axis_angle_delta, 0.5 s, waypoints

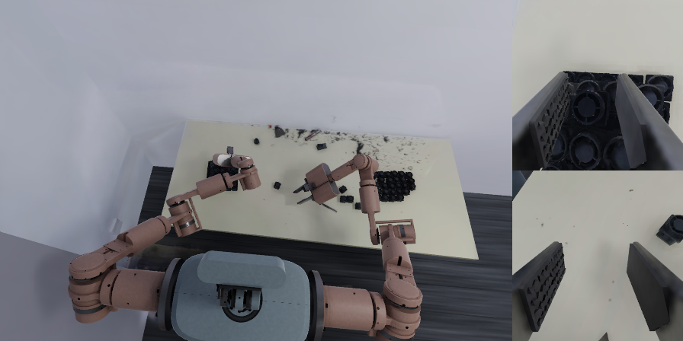R 443 -198 85, -22 60 -77, 94 34 0, 47. L 594 158 108, 45 37 -81, 15 -93 -34, 33. Camera -10 -23 1293, 43 2 -90, 8 -100 1

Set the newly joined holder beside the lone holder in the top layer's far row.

right position: -0.1 0.3 0.0; rotation: 0.04 -0.68 0.74 0.1; gripper: 4.8
left position: -1.0 -0.2 3.5; rotation: -0.98 -0.22 -0.02 10.3; gripper: 8.2
